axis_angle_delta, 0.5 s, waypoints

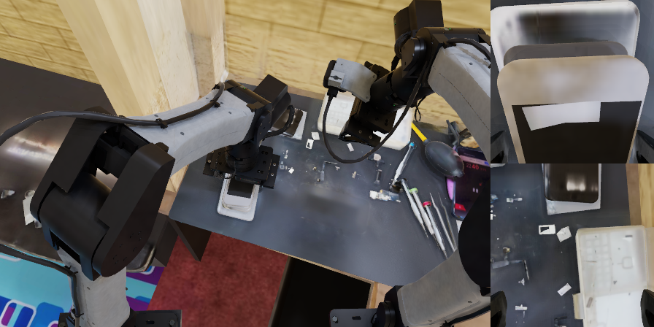R 363 -190 117, 22 30 -93, 92 -37 10, 93. L 282 15 23, -1 1 -100, -24 -97 0, 84. Camera 0 15 703, 42 -1 -91, -2 -100 0

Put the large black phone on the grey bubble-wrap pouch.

right position: 0.0 0.0 0.0; rotation: -0.98 0.08 -0.19 0.1; gripper: 9.4
left position: 0.2 -0.1 4.3; rotation: -0.41 -0.91 0.01 0.5; gripper: 8.5
